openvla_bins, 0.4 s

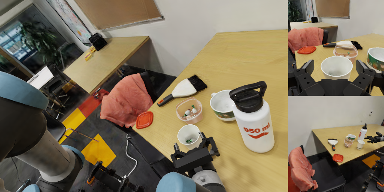R 156 154 587, -3 -44 90, 86 -47 -20, 85. Camera 655, -51 -65 -56

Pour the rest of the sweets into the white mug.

130 131 131 136 121 122 254
